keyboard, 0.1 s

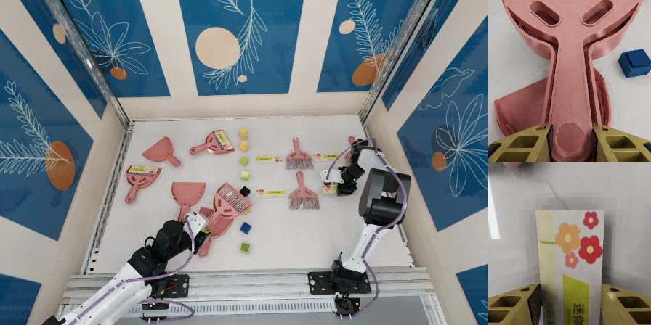R 363 952 492, -17 99 2, 1 -2 100, 40. L -148 901 313, 57 56 61, 73 0 -68, 23. Camera 974, -1 84 55, 100 1 0

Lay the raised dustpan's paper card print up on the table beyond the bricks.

R> x4 L> x23
